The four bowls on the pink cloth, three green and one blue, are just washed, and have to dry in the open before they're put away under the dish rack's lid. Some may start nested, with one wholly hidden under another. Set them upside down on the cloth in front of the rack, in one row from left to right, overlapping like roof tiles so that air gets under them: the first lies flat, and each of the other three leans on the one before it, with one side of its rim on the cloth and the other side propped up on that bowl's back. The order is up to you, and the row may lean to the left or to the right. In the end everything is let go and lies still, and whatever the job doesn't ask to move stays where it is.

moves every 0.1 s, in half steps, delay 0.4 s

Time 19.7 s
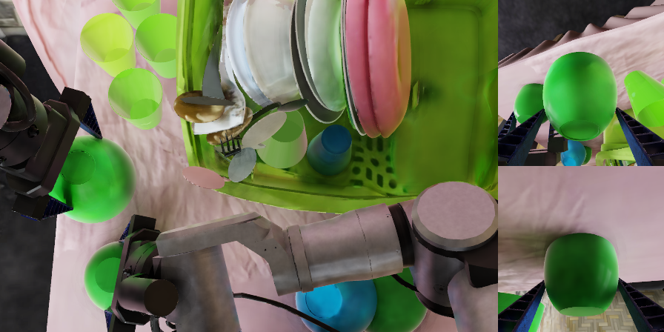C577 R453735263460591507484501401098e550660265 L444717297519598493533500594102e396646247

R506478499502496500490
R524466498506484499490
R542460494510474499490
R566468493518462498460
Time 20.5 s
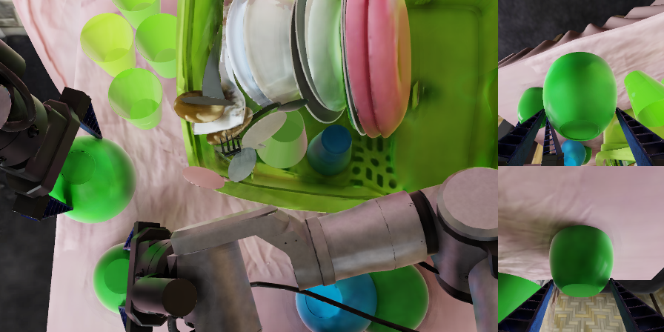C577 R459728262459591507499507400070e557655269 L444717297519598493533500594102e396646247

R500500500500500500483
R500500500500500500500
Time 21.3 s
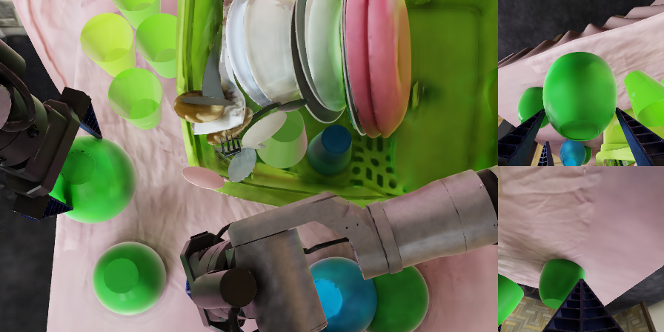C577 R480727258469595501535512407000e569646272 L444717297519598493533500594102e396646247

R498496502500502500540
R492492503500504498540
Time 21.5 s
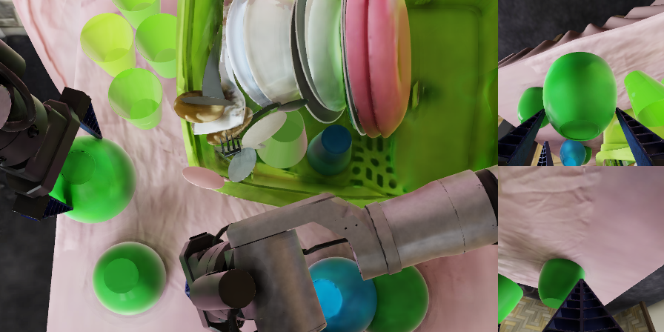C577 R480727258469595501535512407000e569646272 L444717297519598493533500594102e396646247

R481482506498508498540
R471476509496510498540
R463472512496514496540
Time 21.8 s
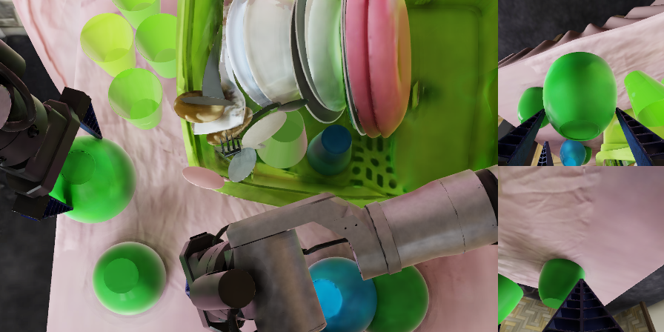C577 R480726258470595501535512407005e568646272 L444717297519598493533500594102e396646247

R455468513495518494540
R451474513495518494530
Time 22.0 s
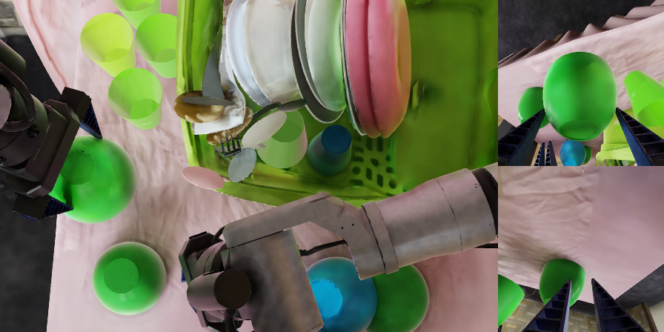C577 R479726258471596501533511406036e567645272 L444717297519598493533500594102e396646247

R449484513496518496517
R449498511496520496506e443512492
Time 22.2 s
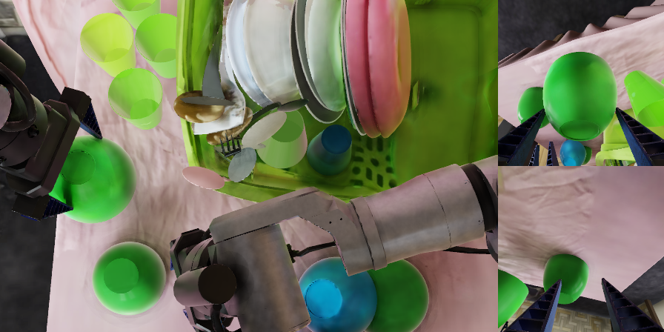C577 R476723259472596500529509405065e564644273 L444717297519598493533500594102e396646247

R447504512495518494500
R453508509493516495500
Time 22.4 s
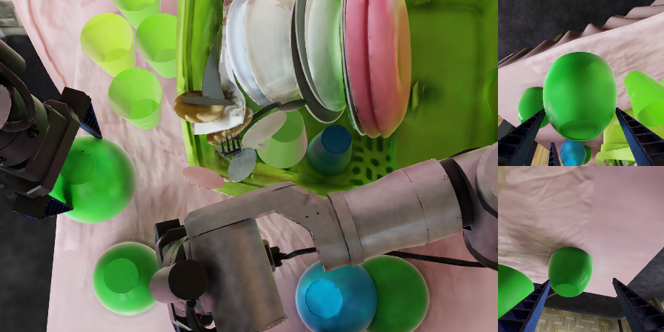C577 R472721260474597500523506403092e558643273 L444717297519598493533500594102e396646247

R459508510496514496500
R473506509498510498500
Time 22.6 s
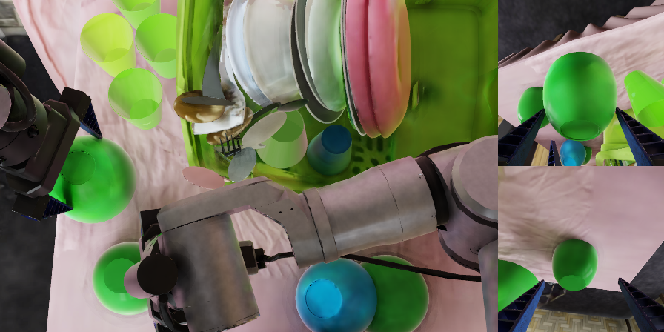C577 R467720261476597500516504401102e552643273 L444717297519598493533500594102e396646247

R482502504498506498500
R492500503
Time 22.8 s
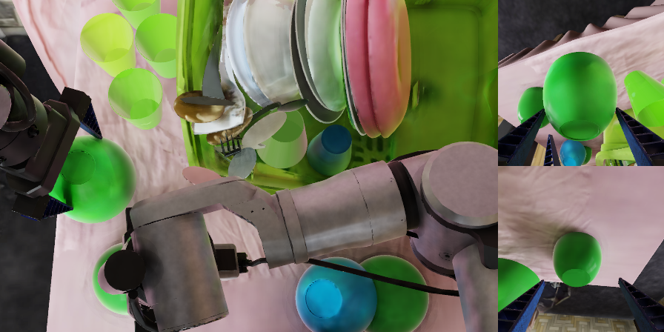C577 R462720261478598500510502401103e546645272 L444717297519598493533500594102e396646247

R496498500
hold
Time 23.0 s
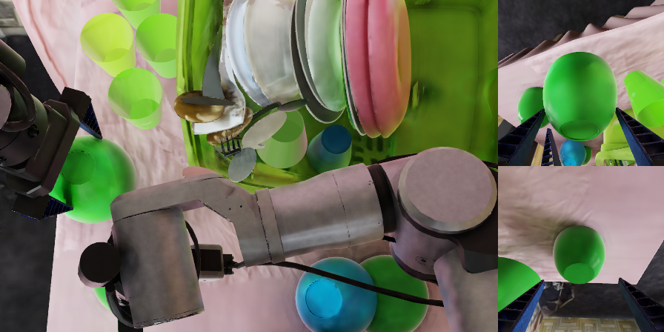C577 R458721262479598499506501400103e542645271 L444717297519598493533500594102e396646247

hold
hold
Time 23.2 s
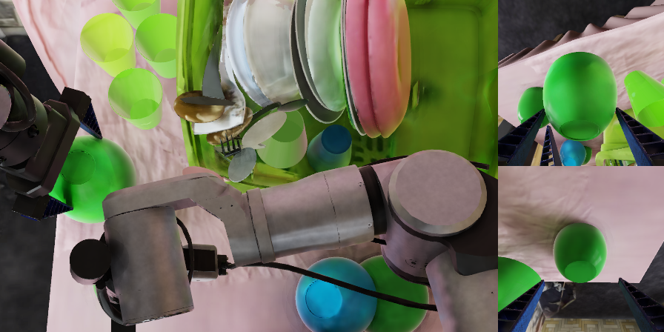C577 R457722262480598499504500400103e541645271 L444717297519598493533500594102e396646247

hold
hold
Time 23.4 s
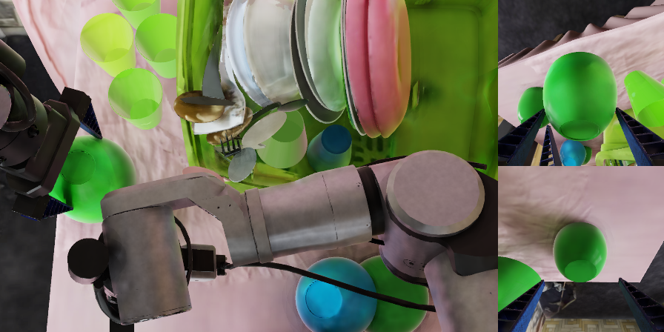C577 R457722262480598499504500400103e540645271 L444717297519598493533500594102e396646247

hold
R498522500
R498540500
R500546500
R500530500
R500526500
R500526500
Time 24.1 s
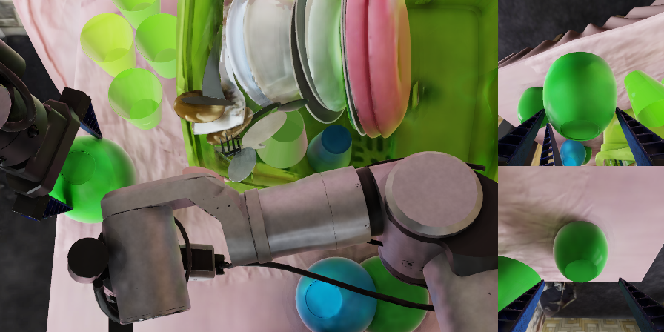C577 R456724263479598499504500400103e540646270 L444717297519598493533500594102e396646247

R502524500
R500520500
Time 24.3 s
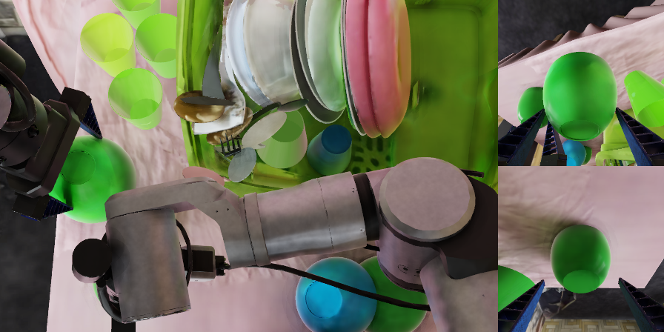C577 R456728263480598499504500400103e540648269 L444717297519598493533500594102e396646247

R500518500
R500518500e498496500
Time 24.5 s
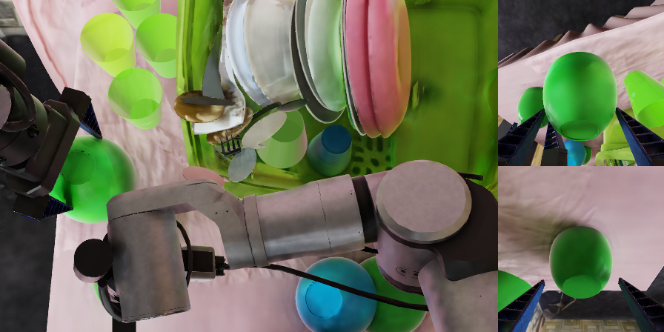C577 R456730263480598499504500400103e539649269 L444717297519598493533500594102e396646247

R502518500e496496500
R502514502
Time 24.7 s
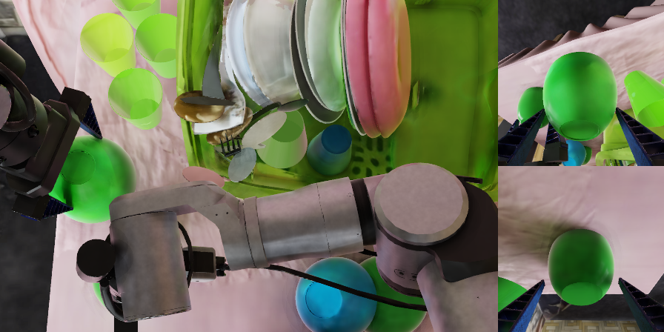C577 R456731263480598499504500400103e539650269 L444717297519598493533500594102e396646247

R500508500
R500506500
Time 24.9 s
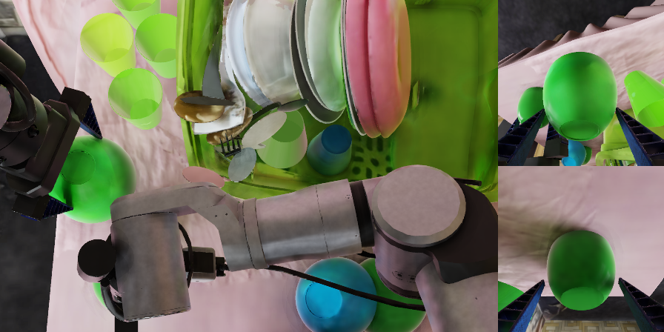C577 R456733263480598499504499400103e539650268 L444717297519598493533500594102e396646247

R500504498
hold
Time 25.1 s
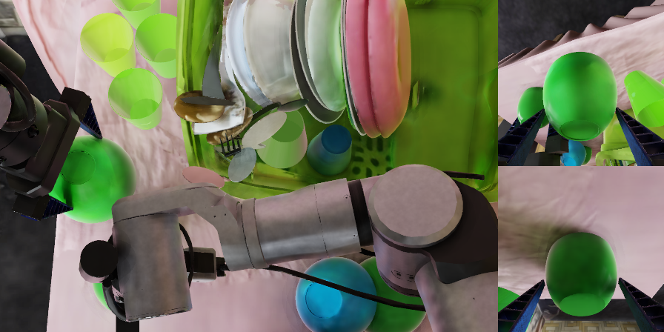C577 R456735263480598499504500400103e539650268 L444717297519598493533500594102e396646247

hold
hold
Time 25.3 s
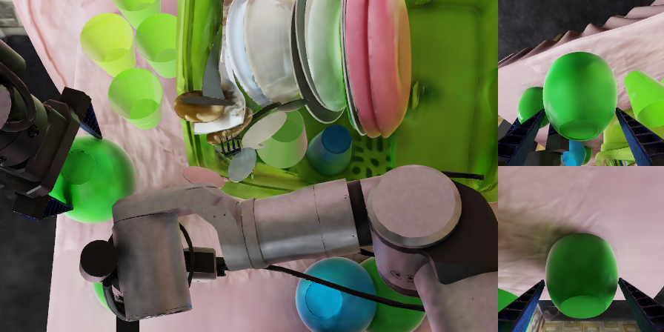C577 R456735263480598499504500400103e539650268 L444717297519598493533500594102e396646247

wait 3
R500500500500500500460
R500500500500500500460
R500500500500500500460
R500500500500500500460
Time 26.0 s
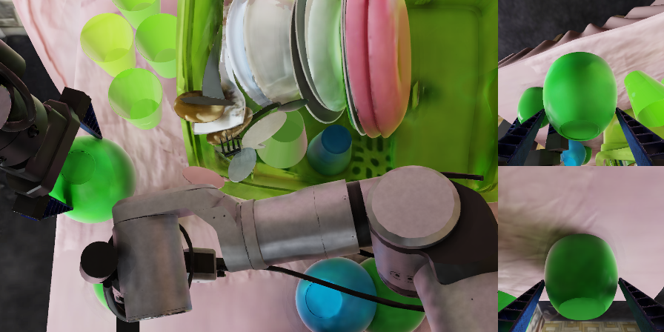C577 R456735263480598499504500400103e538650268 L444717297519598493533500594102e396646247

R500500500500500500460
hold
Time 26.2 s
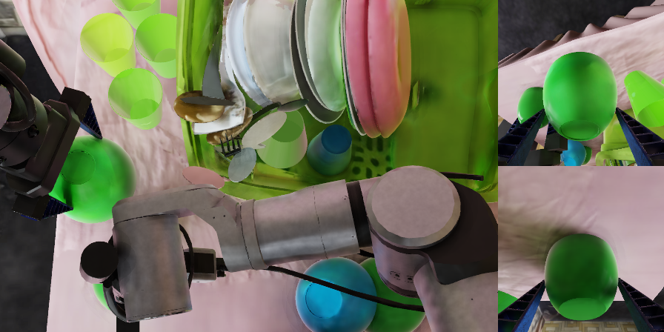C577 R456735263480598499504500400098e538650268 L444717297519598493533500594102e396646247

hold
R500498500
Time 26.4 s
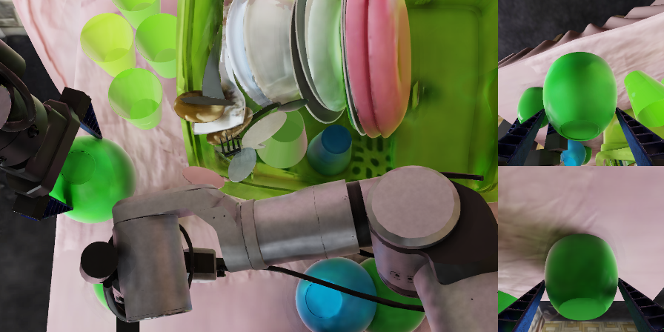C577 R456735263480598499504500400098e538650268 L444717297519598493533500594102e396646247

R500496500
R500492502
R500490502
R500490502
R500494500
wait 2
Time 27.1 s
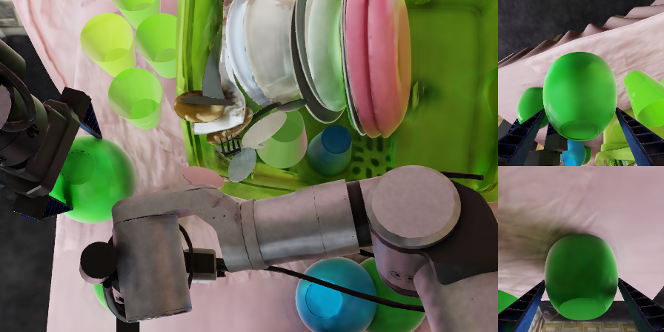C577 R456735263480598499504500400098e539650268 L444717297519598493533500594102e396646247

hold
hold
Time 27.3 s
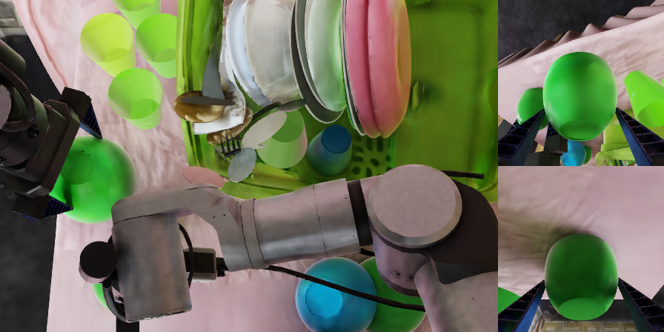C577 R456735263480598499504500400098e539650268 L444717297519598493533500594102e396646247

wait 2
R500496500
R500492500
R506486497
R511482493
R528480481500496496490
R541480470499494494490
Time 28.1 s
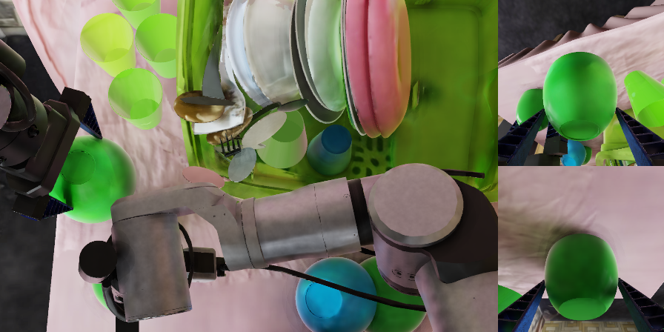C577 R456734263480598499504500400098e539649269 L444717297519598493533500594102e396646247

R558484460499494492490
R570488453497492490490
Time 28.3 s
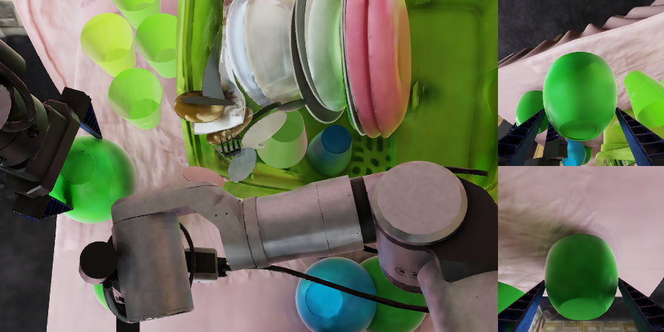C577 R457732262480598499504500400098e540649269 L444717297519598493533500594102e396646247

R574492454497488486490
R574490458497488486490
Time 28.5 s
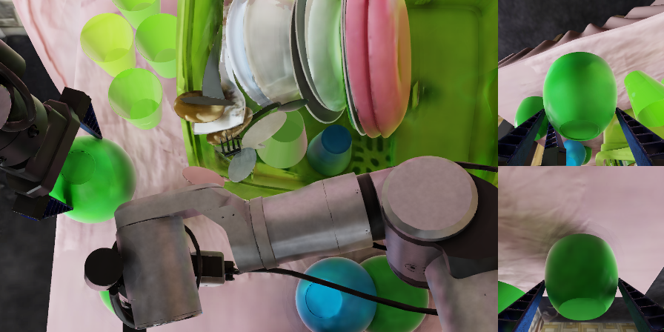C577 R460730260482598498505499400098e542647270 L444717297519598493533500594102e396646247

R570490475496484480490
R569492487496480476490
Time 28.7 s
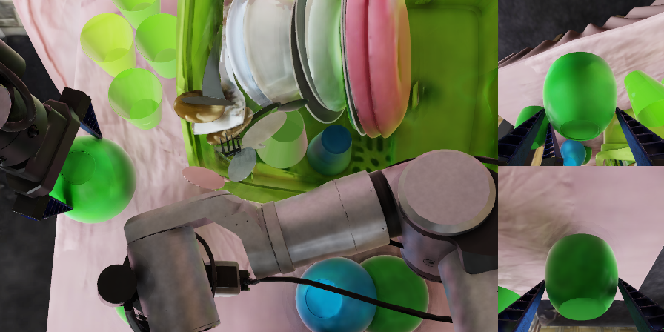C577 R467728256485599497506498400098e545646271 L444717297519598493533500594102e396646247

R561492508495478472490
R562494518493476467490
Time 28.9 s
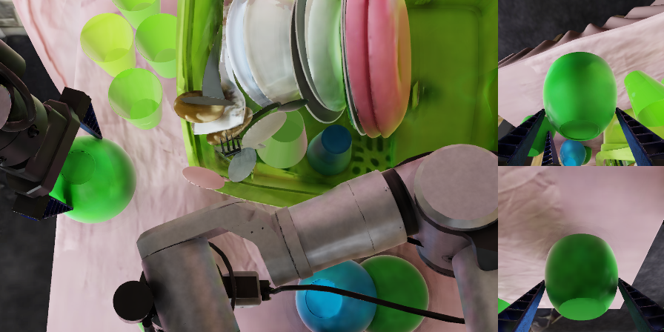C577 R474727252490599496510497401098e548645272 L444717297519598493533500594102e396646247

R557494524495478466490
R559494522495478466490
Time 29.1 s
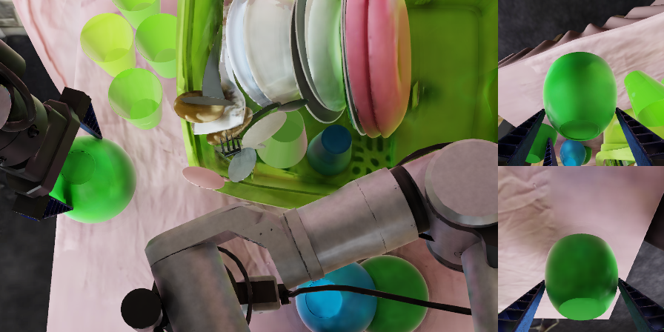C577 R481726249497600493517494402098e549643273 L444717297519598493533500594102e396646247

R554494519493478469490
R548494519495482472490
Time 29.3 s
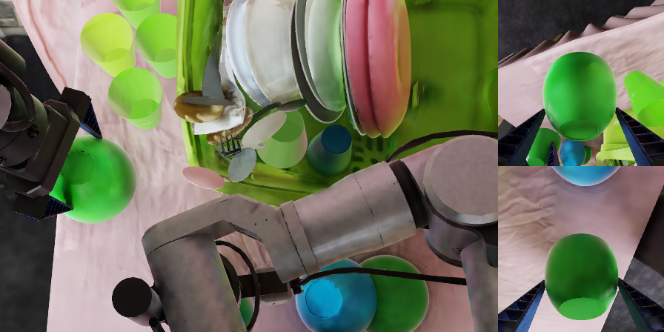C577 R488725250509599491525489404098e548641274 L444717297519598493533500594102e396646247

R534496515498488480490
R521498508499492486490
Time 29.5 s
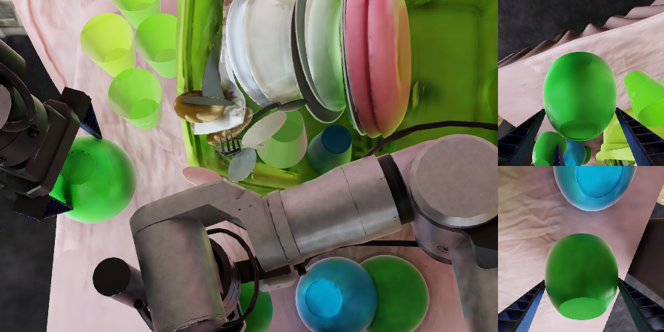C577 R494724252522597490531483406098e545639273 L444717297519598493533500594102e396646247

R510500503497496494490e486484499
R504502502e494484501
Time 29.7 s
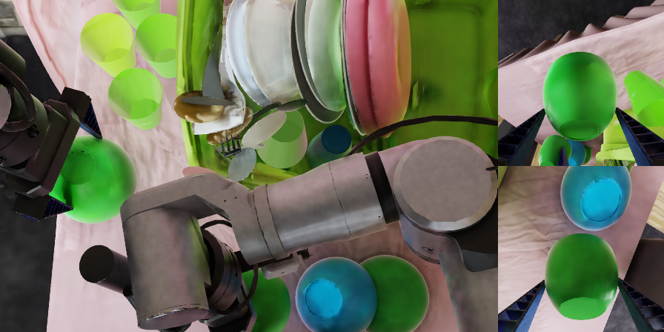C577 R500723253533594489536477410098e542638273 L444717297519598493533500594102e396646247

R503502506
hold
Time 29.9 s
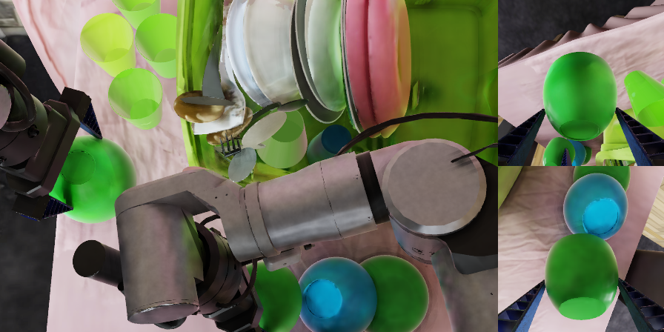C577 R503723255539592490538474411098e540637273 L444717297519598493533500594102e396646247

hold
R500512502
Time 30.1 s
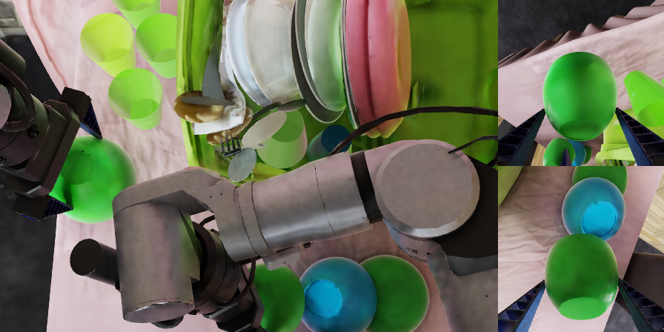C577 R503723254540591490539473412098e539636273 L444717297519598493533500594102e396646247

R502518502
R502518498
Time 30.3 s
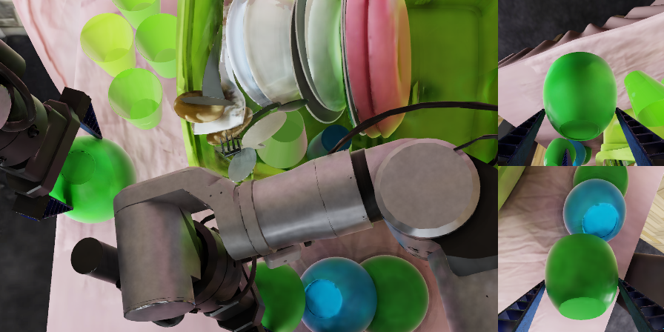C577 R503723255541591490539473412098e539635273 L444717297519598493533500594102e396646247

R500512498
R500512498
R500514500e494494501
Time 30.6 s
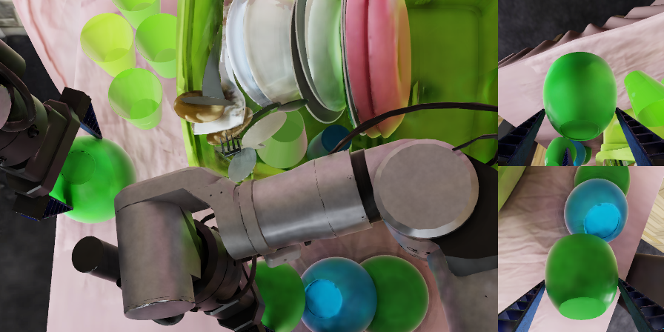C577 R504724255541591490539473412098e538636273 L444717297519598493533500594102e396646247

R502516500e494494499
R502514502
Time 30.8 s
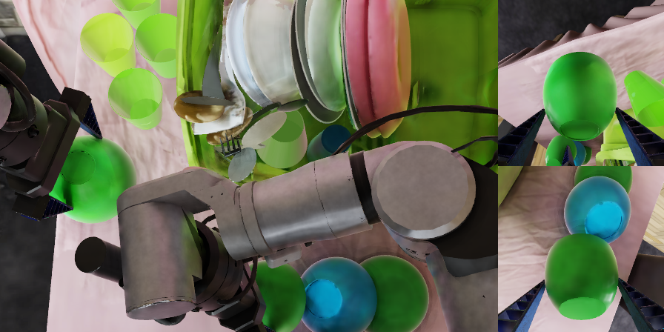C577 R504725255541591490539473412098e538637272 L444717297519598493533500594102e396646247

R500508500
hold
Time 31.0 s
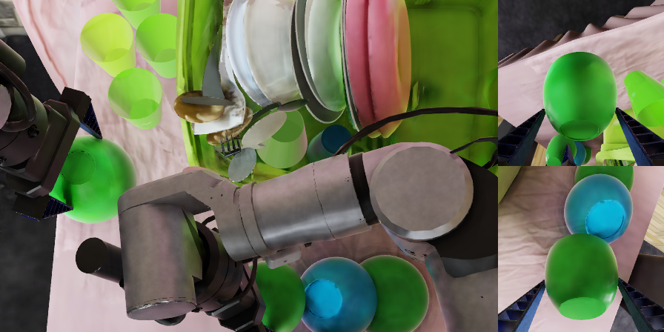C577 R504727255541591490539473412098e538637272 L444717297519598493533500594102e396646247

hold
hold
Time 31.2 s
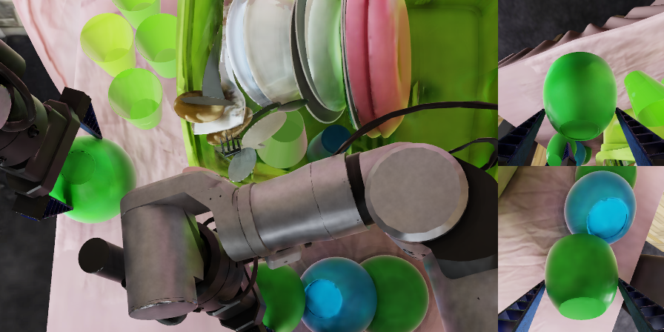C577 R504728255541591490539473412098e538637272 L444717297519598493533500594102e396646247

R500502500500500500514 L501498490502502498490
R500500500500500500506 L502496480501504494490
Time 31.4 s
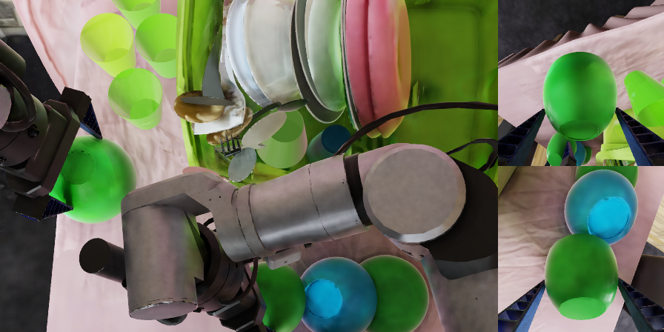C577 R504729255541591490539473412098e537637272 L444717297519598493533500594102e396646247

R498498500500500500505 L501492456503506486490
R496494500 L503488435504510479490
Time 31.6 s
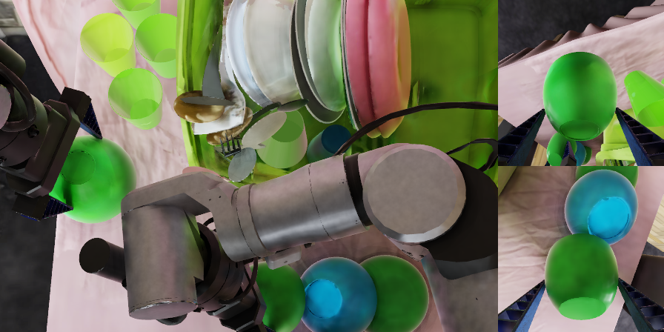C577 R504729255541591490539473412098e537637272 L444717297519598493533500594102e396646247

R486474501 L503486413505514475490
R478456502 L506484405507514473490
